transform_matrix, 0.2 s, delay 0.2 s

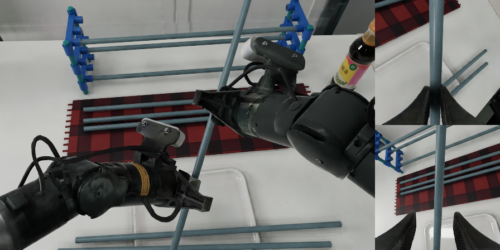R 307 -64 298, 62 31 -72, -5 -90 -43, 42. L 227 -5 192, 30 -59 -75, -54 -75 38, 12. Camera 11 12 717, 54 -3 -84, -3 -100 1
right matrix: 0.783 -0.048 0.620 0.307 -0.299 -0.904 0.307 -0.064 0.545 -0.426 -0.722 0.298; gripper: 0.042
left matrix: 0.788 -0.538 0.298 0.227 -0.293 -0.754 -0.587 -0.005 0.541 0.376 -0.752 0.192; gripper: 0.012

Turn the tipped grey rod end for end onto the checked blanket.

right matrix: 0.765 -0.064 0.641 0.313 -0.324 -0.898 0.297 -0.068 0.556 -0.435 -0.708 0.301
left matrix: 0.788 -0.537 0.302 0.226 -0.287 -0.754 -0.591 -0.003 0.545 0.379 -0.748 0.192; gripper: 0.000
